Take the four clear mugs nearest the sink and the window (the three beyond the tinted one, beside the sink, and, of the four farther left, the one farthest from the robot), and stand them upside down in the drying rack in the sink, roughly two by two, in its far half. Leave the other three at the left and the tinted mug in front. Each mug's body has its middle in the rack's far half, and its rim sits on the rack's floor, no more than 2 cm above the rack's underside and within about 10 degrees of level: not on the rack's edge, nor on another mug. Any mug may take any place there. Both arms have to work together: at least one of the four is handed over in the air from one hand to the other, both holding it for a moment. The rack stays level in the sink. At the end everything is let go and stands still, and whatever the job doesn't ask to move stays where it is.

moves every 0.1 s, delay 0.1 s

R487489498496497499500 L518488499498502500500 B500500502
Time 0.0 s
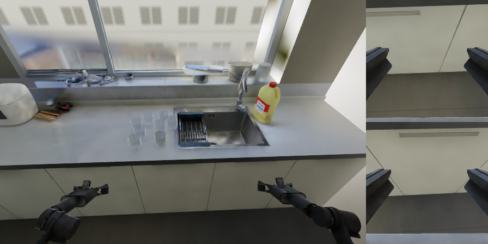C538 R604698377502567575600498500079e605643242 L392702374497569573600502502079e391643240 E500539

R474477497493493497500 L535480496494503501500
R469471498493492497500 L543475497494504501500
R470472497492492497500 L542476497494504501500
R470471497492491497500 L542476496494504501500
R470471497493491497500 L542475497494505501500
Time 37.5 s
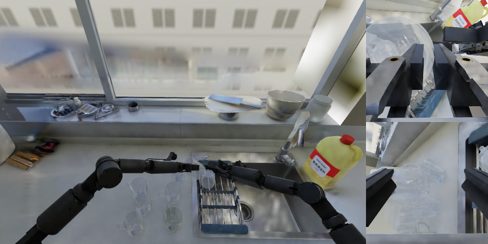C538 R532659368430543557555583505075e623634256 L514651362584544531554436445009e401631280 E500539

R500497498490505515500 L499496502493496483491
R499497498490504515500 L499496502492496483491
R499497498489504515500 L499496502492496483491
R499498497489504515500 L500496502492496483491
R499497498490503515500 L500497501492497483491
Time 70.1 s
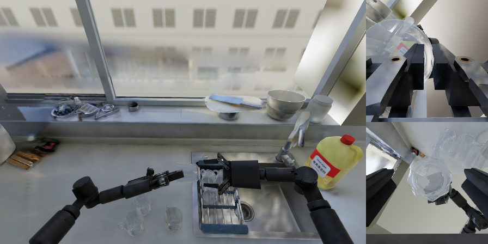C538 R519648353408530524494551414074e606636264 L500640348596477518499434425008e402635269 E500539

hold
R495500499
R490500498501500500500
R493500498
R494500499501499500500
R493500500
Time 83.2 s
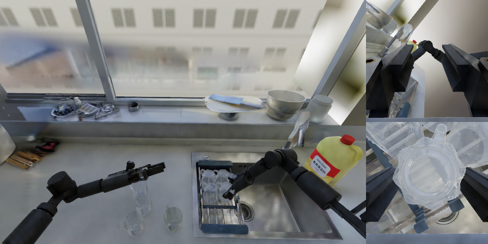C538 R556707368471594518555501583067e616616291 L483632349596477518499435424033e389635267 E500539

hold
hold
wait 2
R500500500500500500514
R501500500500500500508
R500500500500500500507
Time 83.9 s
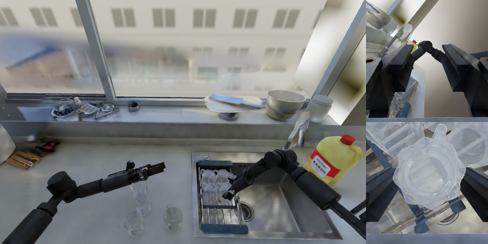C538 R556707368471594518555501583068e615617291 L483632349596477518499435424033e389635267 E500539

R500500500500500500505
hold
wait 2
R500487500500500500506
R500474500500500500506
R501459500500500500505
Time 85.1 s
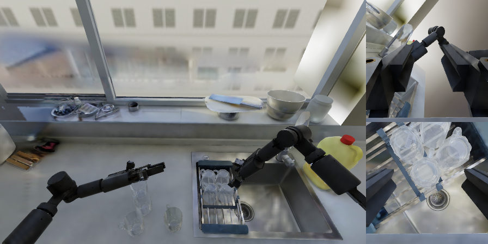C538 R560677367471594519555500583075e624609295 L483632349596477518499435424033e389635267 E500539

R511470498
R504492500e500501500
Re497504499
hold
hold
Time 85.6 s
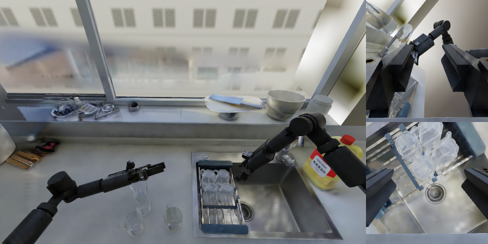C538 R564667367471594519556501583075e628605296 L483632349596477518499435424033e389635267 E500539

hold
hold
hold
hold
hold
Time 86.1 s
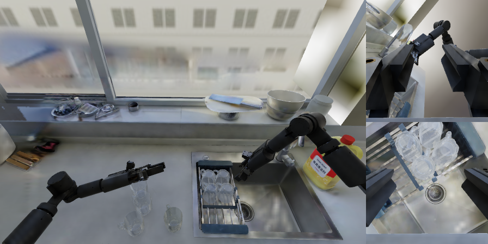C538 R564667367471594519556501583075e628605296 L483632349596477518499435424033e389635267 E500539

hold
hold
hold
hold
hold
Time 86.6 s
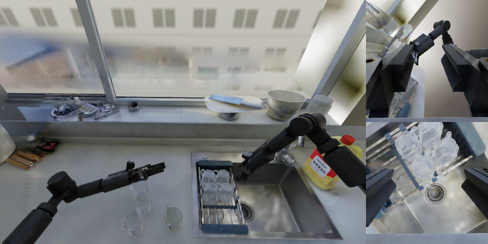C538 R564667367471594519556501583075e628605296 L483632349596477518499435424033e389635267 E500539

hold
hold
hold
hold
hold
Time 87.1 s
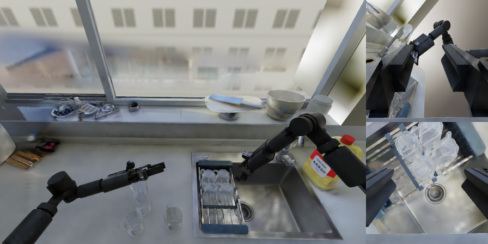C538 R564667367471594519556501583075e628605296 L483632349596477518499435424033e389635267 E500539

done
